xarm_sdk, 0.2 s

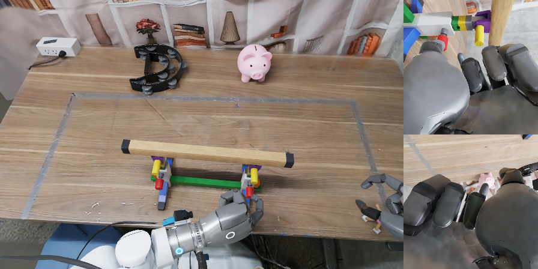R 335 -357 193, 45 50 -74, -85 48 -19, 28, tips -37 -146 233, -37 -184 234, -9 -140 134, 11 -142 126, 27 -153 114. L 343 -102 127, 85 -30 -43, -5 -86 50, 32, tips -41 148 228, -40 188 228, -13 148 138, 9 151 137, 24 157 119. Camera 111 -3 786, 53 2 -85, 3 -100 0
right.set_servo_cartesian([334.9, -357.2, 192.5, -165.4, 40.0, -110.0])
right.set_gripper_position(248)
right.move_thumb(-37.5, -146.1, 233.4)
right.move_index(-36.6, -183.8, 233.8)
right.move_middle(-8.6, -139.9, 134.0)
right.move_ring(11.1, -142.1, 126.2)
right.move_little(27.2, -152.6, 113.9)
left.set_servo_cartesian([343.4, -101.6, 127.3, 130.4, -48.6, 38.3])
left.set_gripper_position(289)
left.move_thumb(-41.1, 147.9, 227.9)
left.move_index(-39.9, 187.9, 228.1)
left.move_middle(-13.0, 148.4, 138.4)
left.move_ring(9.0, 150.8, 137.3)
left.move_little(24.0, 157.3, 119.4)

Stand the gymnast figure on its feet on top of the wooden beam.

right.set_servo_cartesian([320.8, -389.9, 172.5, -166.6, 43.4, -114.7])
right.set_gripper_position(241)
right.move_little(27.1, -152.8, 113.8)
left.set_gripper_position(305)
left.move_thumb(-41.1, 148.0, 227.8)
left.move_index(-39.7, 187.5, 228.0)
